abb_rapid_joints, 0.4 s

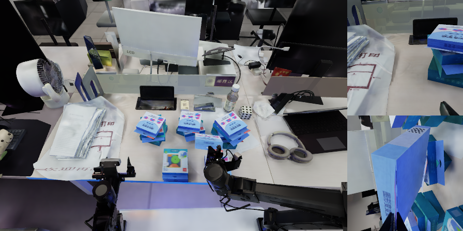R joints 68 69 37 2 59 121, 258 -82 198, 96 7 -28, -29 7 -96, 2. L joints 4 1 1 -6 0 5, 244 313 142, 99 5 -15, 4 -100 -7, 88. Camera -99 62 858, 63 1 -77, -1 -100 -2
T_ROB_R: MoveAbsJ [67.9,69.2,37.1,2.2,59.5,121.3], vmax, fine, tool0;
T_ROB_R: g_MoveTo 1.8;
T_ROB_L: MoveAbsJ [3.7,1.4,0.6,-5.8,0.2,4.6], vmax, fine, tool0;
T_ROB_L: g_MoveTo 87.8;

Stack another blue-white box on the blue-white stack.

T_ROB_R: MoveAbsJ [70.9,52.7,22.8,-1.3,57.6,121.3], vmax, fine, tool0;
T_ROB_R: g_MoveTo 0.0;
